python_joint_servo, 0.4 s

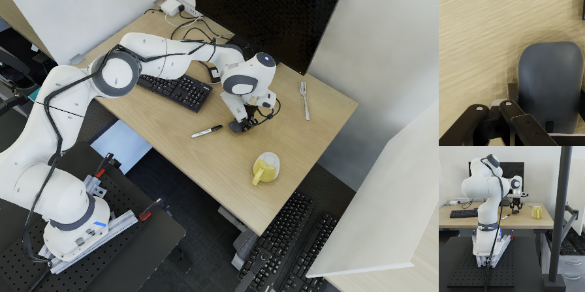R joints 20 67 -51 -79 50 109 -18, 646 -170 17, -19 7 -98, 38 93 -1, 55. Camera 110 -492 1022, 35 29 -89, 63 -77 0
arm.servo_j([0.352, 1.169, -0.890, -1.370, 0.877, 1.900, -0.309])
arm.gripper.move(0.055)

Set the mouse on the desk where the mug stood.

arm.servo_j([0.322, 1.198, -0.885, -1.308, 0.874, 1.892, -0.272])
arm.gripper.move(0.016)
